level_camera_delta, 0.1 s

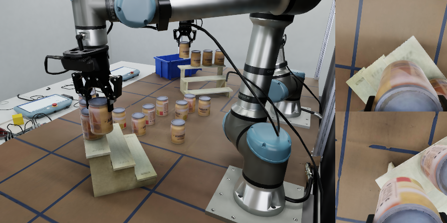R 105 295 1631, 0 100 0, 96 0 -29, 65. L -190 294 675, 0 100 0, -95 0 31, 64. Camera 593, 0 41 91, 100 0 0

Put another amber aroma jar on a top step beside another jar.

R499522500500518500460 L490520495500474500460
